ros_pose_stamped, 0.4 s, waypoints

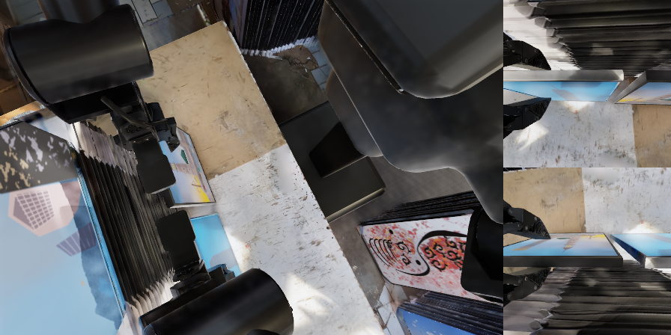R 367 -135 330, 14 1 -99, 99 -7 13, 45. L 385 151 332, 13 -1 -99, -99 6 -13, 44. Camera 248 79 957, -7 -14 -99, -90 44 0
right_pose: {position: {x: 0.3673, y: -0.1352, z: 0.3300}, orientation: {x: 0.728, y: 0.682, z: 0.053, w: 0.043}}
right_gripper: {position: 0.0450}
left_pose: {position: {x: 0.3853, y: 0.1506, z: 0.3317}, orientation: {x: -0.683, y: 0.728, z: -0.049, w: 0.043}}
left_gripper: {position: 0.0444}

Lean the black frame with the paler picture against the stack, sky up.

right_pose: {position: {x: 0.3854, y: -0.1370, z: 0.3318}, orientation: {x: 0.721, y: 0.675, z: 0.116, w: 0.110}}
right_gripper: {position: 0.0451}
left_pose: {position: {x: 0.4028, y: 0.1516, z: 0.3314}, orientation: {x: -0.675, y: 0.721, z: -0.116, w: 0.107}}
left_gripper: {position: 0.0455}
